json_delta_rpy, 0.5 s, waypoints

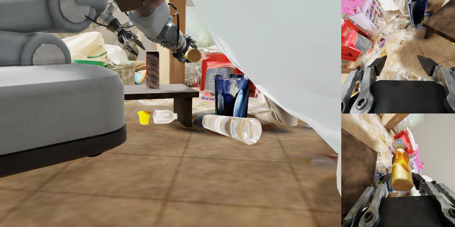R 443 -101 253, 89 28 -36, 43 -26 87, 50. L 510 292 252, 47 -56 -69, -88 -39 -28, 81. Camera -665 -1102 339, 69 70 -21, 71 -70 1

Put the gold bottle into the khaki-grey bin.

{"right": {"position": {"x": 0.0, "y": 0.1, "z": 0.1}, "grip": 0.08}, "left": {"position": {"x": -24.6, "y": -200.6, "z": 30.6}, "rotation": {"roll": 8.3, "pitch": -2.5, "yaw": -34.1}, "grip": 0.81}}
